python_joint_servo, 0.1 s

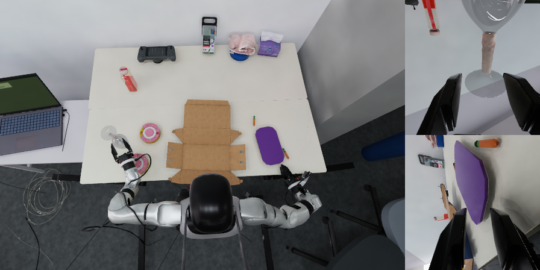R joints 9 -54 -33 52 73 70 61, 171 -361 30, 89 32 -31, -30 -10 -95, 22. L joints -11 82 -54 5 103 57 -36, 294 386 137, 89 46 5, -46 89 0, 45. Camera 34 27 1016, 31 -1 -95, -4 -100 0
right.servo_j([0.159, -0.948, -0.579, 0.912, 1.267, 1.217, 1.068])
right.gripper.move(0.022)
left.servo_j([-0.190, 1.440, -0.945, 0.080, 1.805, 0.993, -0.636])
left.gripper.move(0.045)

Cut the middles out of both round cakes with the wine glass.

left.servo_j([-0.209, 1.439, -0.933, 0.119, 1.789, 0.988, -0.622])
left.gripper.move(0.044)
